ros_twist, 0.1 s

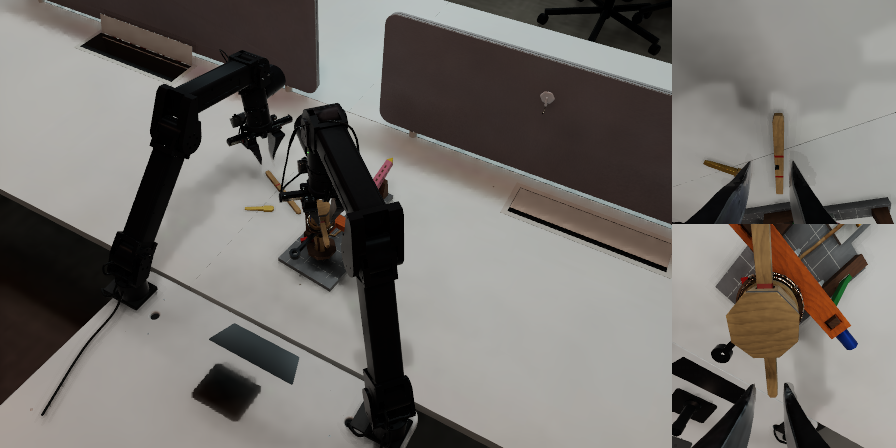R 248 -21 180, -2 -1 -100, 65 -76 -1, 22. L 443 264 65, -8 -16 -98, 88 -47 0, 30. Camera -491 -472 1125, 58 33 -74, 50 -86 0

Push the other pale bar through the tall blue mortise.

right_twist: {linear: {x: 0.000, y: 0.000, z: 0.000}, angular: {x: 0.00, y: 0.00, z: 0.00}}
right_gripper: {position: 0.022}
left_twist: {linear: {x: -0.033, y: -0.057, z: -0.102}, angular: {x: 0.00, y: 0.00, z: 0.00}}
left_gripper: {position: 0.030}
